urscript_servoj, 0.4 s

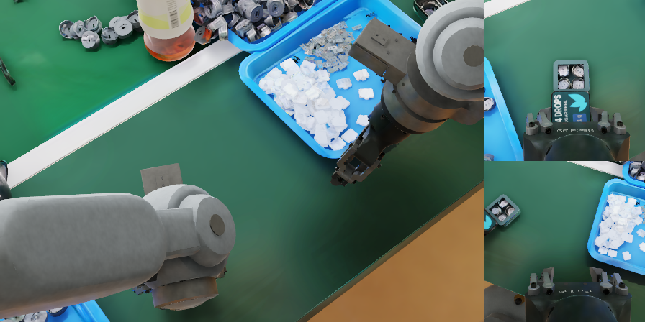R joints 35 32 -98 125 126 -30 45, 388 -188 112, 29 11 -95, 38 -92 1, 60. L joints -33 -65 108 -112 -144 5 -41, 406 57 40, 28 -11 -95, -38 -93 0, 66. Camera 36 217 954, 43 -30 -85, -57 -82 0
servoj([0.6067, 0.5608, -1.7094, 2.1778, 2.1993, -0.5153, 0.7867]) # right
rq_move(104) # right
servoj([-0.5723, -1.1334, 1.8916, -1.9485, -2.5070, 0.0789, -0.7204]) # left
rq_move(89) # left

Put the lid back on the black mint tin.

servoj([0.6100, 0.5623, -1.7123, 2.1785, 2.2010, -0.5140, 0.7858]) # right
servoj([-0.5586, -1.1887, 1.8540, -1.8169, -2.5475, 0.1506, -0.6945]) # left
rq_move(99) # left
